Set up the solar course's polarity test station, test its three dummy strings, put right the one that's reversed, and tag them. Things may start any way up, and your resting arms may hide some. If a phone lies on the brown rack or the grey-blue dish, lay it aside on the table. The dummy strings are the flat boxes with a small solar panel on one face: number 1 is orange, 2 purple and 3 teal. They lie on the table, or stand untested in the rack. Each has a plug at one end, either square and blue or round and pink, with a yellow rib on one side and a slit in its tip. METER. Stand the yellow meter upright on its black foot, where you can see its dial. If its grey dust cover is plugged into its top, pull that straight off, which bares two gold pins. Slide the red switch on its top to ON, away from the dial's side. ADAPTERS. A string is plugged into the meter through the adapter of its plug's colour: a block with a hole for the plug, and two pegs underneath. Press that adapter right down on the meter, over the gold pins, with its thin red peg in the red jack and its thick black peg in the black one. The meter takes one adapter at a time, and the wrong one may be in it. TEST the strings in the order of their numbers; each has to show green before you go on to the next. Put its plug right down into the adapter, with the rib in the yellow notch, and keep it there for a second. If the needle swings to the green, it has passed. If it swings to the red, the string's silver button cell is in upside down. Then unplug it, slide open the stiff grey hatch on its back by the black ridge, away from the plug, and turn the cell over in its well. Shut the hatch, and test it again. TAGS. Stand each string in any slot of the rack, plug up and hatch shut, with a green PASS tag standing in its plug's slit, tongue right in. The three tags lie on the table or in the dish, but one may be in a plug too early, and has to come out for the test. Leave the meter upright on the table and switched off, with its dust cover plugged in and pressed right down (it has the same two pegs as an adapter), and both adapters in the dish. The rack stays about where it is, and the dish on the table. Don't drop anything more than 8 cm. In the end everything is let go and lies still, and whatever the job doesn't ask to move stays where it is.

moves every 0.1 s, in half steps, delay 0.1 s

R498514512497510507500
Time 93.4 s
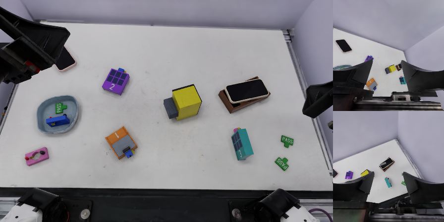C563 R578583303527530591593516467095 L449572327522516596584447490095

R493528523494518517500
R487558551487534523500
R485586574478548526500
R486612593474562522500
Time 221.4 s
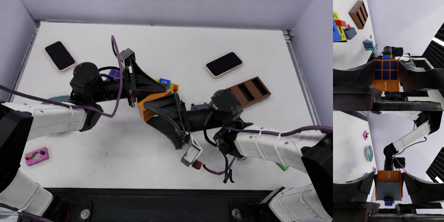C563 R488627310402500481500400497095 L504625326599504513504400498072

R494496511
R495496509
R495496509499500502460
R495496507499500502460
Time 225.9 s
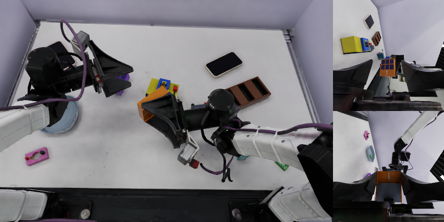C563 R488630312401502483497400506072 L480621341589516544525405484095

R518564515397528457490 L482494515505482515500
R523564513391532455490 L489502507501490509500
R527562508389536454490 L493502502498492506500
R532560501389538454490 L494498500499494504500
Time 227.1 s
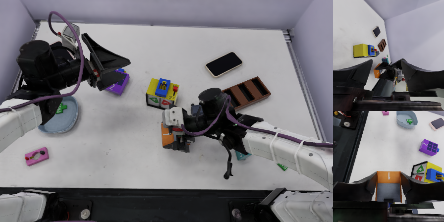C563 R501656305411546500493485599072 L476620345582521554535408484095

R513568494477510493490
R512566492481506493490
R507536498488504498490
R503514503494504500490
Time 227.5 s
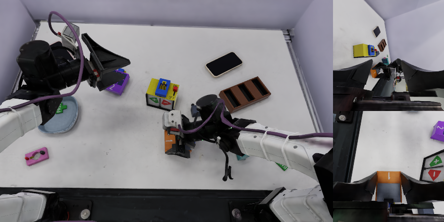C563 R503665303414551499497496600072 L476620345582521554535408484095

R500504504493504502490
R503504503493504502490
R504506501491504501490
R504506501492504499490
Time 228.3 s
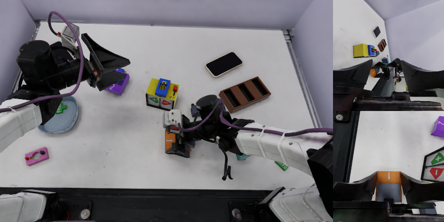C563 R504666304414551500499498600072 L476620345582521554535408484095

R497496497
R498498495
R497496497
R494506498
R493516502499496502490
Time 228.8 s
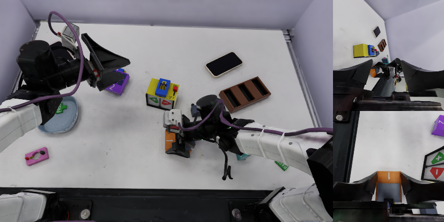C563 R504666304414551500499498600072 L476620345582521554535408484095

R494524500
R496526499498496499490
R498514499
R498504499
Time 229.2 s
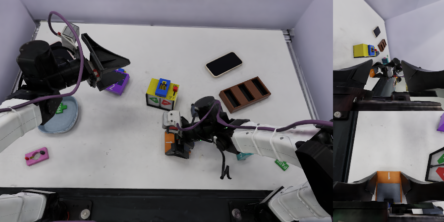C563 R503670304414552498498501600072 L476620345582521554535408484095

R501504498
R501504498
R501504498
R501504498
R501504498
R501504498
R501504498
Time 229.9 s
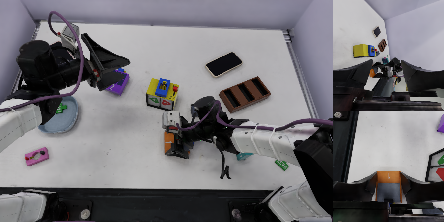C563 R503670304414551498498501600072 L476620345582521554535408484095

R501504498
R501504498
R503504499
R503504499
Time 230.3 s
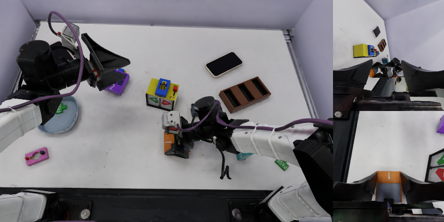C563 R503670304414551498497500600072 L476620345582521554535408483095

hold
R503502499
R501502498498502499524
R503502499498502499524
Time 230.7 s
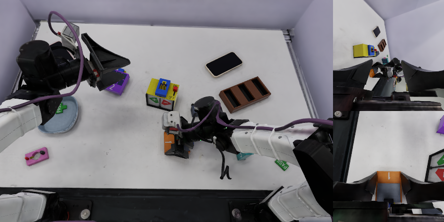C563 R503670304414551498497499600072 L476620345582521554535408483095

R503502499498502499523
hold
R499498502
R499498502
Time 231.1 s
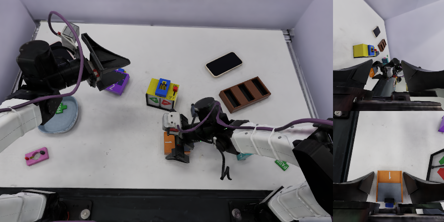C563 R503671303414551497497500600095 L476620345582521554535408483095

R499496504
R499496502
R499496502
R501500498499500497500
R504504495
R515494489495498496500
R525484484494496493500
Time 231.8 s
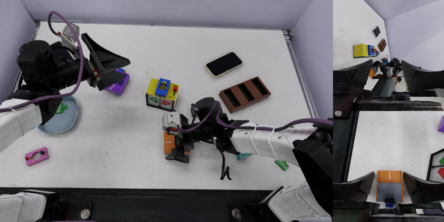C563 R503671303414551497497501600095 L476620345582521554535408483095

R541468481493496491500
R549448484495496492500
R559444490498498482487
R565446497500498472487
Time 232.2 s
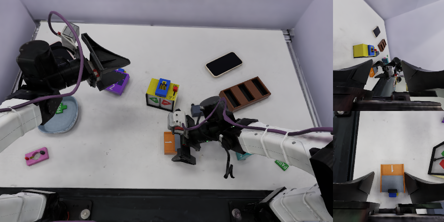C563 R509668301417556497500505600093 L476620345582521554535408483095

R575452500502498454460
R587462503505498440461
R580468502508496439468
R574474502511494442491
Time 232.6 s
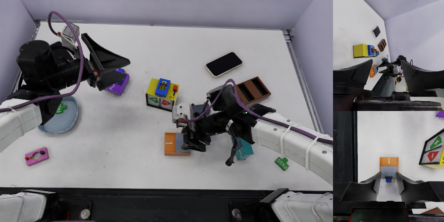C563 R517660304427568499501503600047 L476620345582521554535408483095

R550488497507492458500
R529498496507492471500
R515500495504492482500
R506498496504492489500
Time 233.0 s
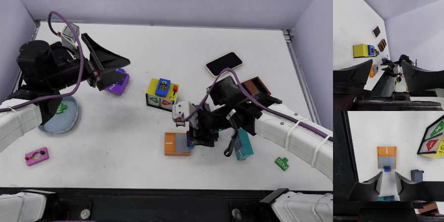C563 R524658305440580500502501600042 L476620345582521554535408483095

R504494501505494493500
R501492503504494495500
R501492503504494495500
R499492502504494495500
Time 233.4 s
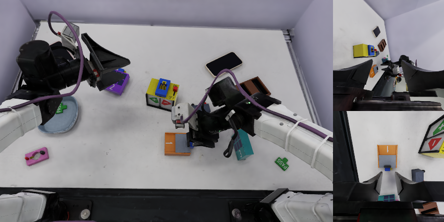C563 R524659304442581500501501600042 L476620345582521554535408483095

R499492502504494495500
R500496500503496497500
hold
hold
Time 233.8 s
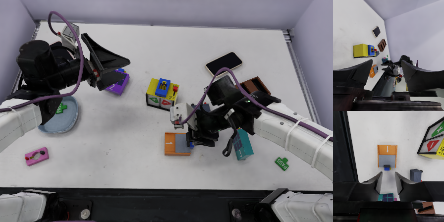C563 R524658305443582500499499600042 L476620345582521554535408483095

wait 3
R490510503500504504500
R483520506504508508500
R480534501504508508500
R483548494500508504500
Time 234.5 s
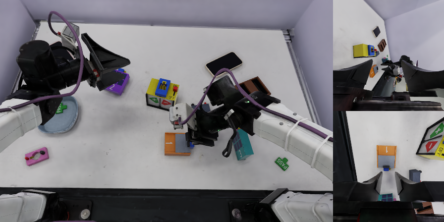C563 R523658305443582502498497600042 L476620345582521553535408483095

R488548491497508503500
R489542496497508501500
R493536497496506500500
R496532494496506500500
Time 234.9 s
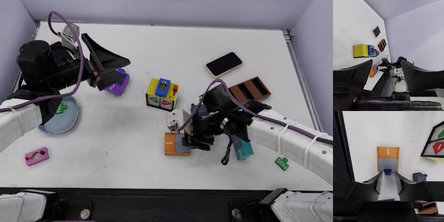C563 R522664304442582502499497600042 L476620345582521553535408483095

R498524495496506500500
R500520494496506500500
R500514494
R502514494
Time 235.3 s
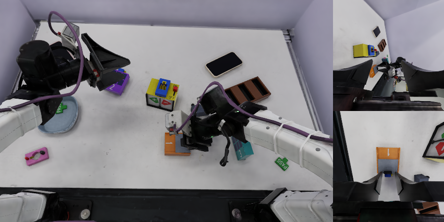C563 R521666304442582501499498600042 L476620345582521553535408483095

R502514494
R502514494
R502512494498504499460
R501508496498502499460
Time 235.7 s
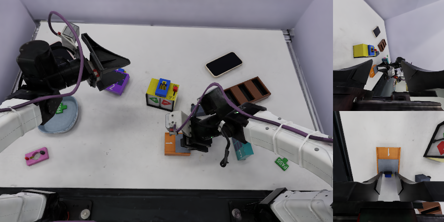C563 R521667303442582501501499600036 L476620345582521553535408483095

R503506497500500500471
R505508498499500497476
R505508498499500497476
R505508498499500497476
R504506500
R502506501500500500490
R507512498
R511518493
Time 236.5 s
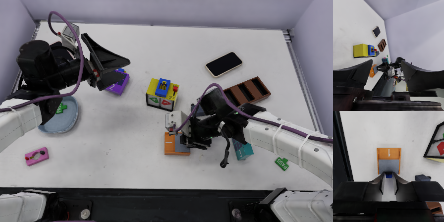C563 R521667303442581502501499600025 L476620345582521553535408483095

R514524490501502498490
R516530485
R507530486496502492490
R497530486495502490490
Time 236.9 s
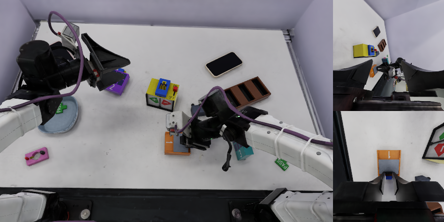C563 R519666303438578504502497600025 L476620345582521553535408483095

R487528489493502489490
R479528488494500487490
R479526488493500485490
R481526489493500485490
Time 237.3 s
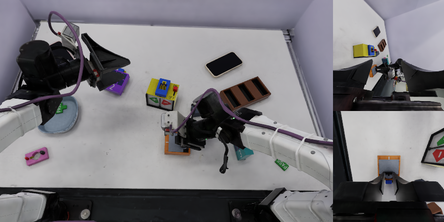C563 R515667303437577504503497600025 L476620345582521553535408483095

R481524489493500485490
R483522487493500485490
R483522487495498485490
R484520485495498485490
